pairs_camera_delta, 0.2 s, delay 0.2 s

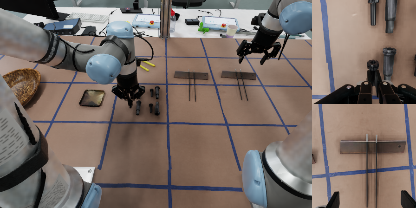R 413 -180 750, 0 56 83, 99 9 -6, 89. L -107 -8 720, -1 65 76, 100 2 0, 8. Camera 591, 1 -65 -76

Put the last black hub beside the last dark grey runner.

R: position x=+0 y=+0 z=+0 | L: position x=+2 y=+2 z=-1 rotation rx=+0.1 ry=+0.1 rz=+0.1 grip=-1
